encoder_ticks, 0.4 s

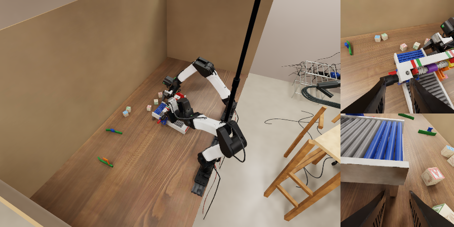R joints 0 135 85 -22 -62 -86, 457 -104 35, 15 88 -45, 97 -4 24, 34. L joints -30 62 34 1 -6 -7, 318 90 199, 82 -35 -46, -36 -93 6, 33. Camera -65 832 1046, 31 -62 -72, -90 -44 0
2043,3579,3010,1793,1345,1070,34,1712,2756,2432,2054,1980,1974,33

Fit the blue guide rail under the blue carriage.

1999,3513,2994,1714,1351,1056,34,1816,2866,2546,2018,2023,1991,33
